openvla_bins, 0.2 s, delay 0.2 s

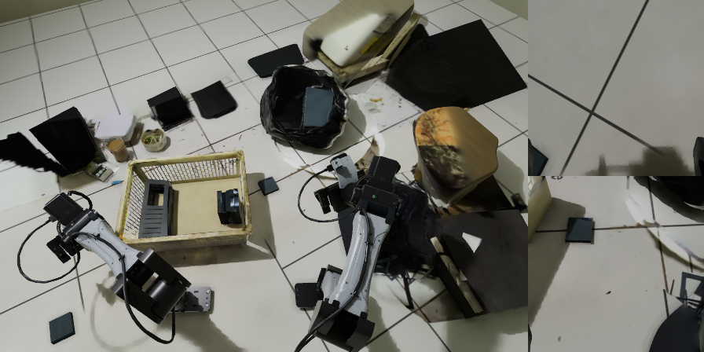R 190 32 818, -31 -15 94, 89 -39 23, 97. L -539 186 849, -59 34 73, 53 -52 67, 97. Camera 972, -2 -55 -84

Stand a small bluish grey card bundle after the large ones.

128 128 128 128 128 128 254 132 171 134 138 91 100 255
